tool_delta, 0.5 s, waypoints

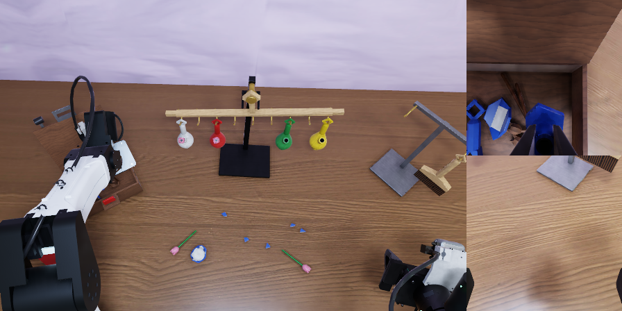R 360 665 131, 16 63 76, 98 0 -21, 96. L -288 765 391, -25 86 44, 87 0 50, 14. Camera 849, 2 88 47, 100 -2 0

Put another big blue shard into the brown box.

R500500500500500500500 L501498532501503500486
